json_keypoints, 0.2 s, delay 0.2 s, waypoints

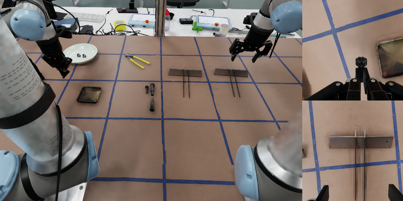R 544 -362 143, 12 -1 -99, -9 -100 0, 89. L 472 436 113, 1 0 -100, -26 -96 -1, 8. Camera -90 41 591, 65 1 -76, 2 -100 1
{"right": {"points": [529.4, -361.5, 262.4, 548.6, -308.2, 143.5, 539.4, -416.4, 143.0]}, "left": {"points": [471.5, 435.5, 232.8, 468.5, 422.5, 112.7, 475.9, 449.8, 112.9]}}

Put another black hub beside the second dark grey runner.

{"right": {"points": [529.8, -361.0, 262.9, 548.9, -308.0, 143.8, 540.0, -416.2, 143.7]}, "left": {"points": [469.6, 263.5, 204.7, 467.8, 250.2, 84.8, 471.5, 276.2, 84.7]}}
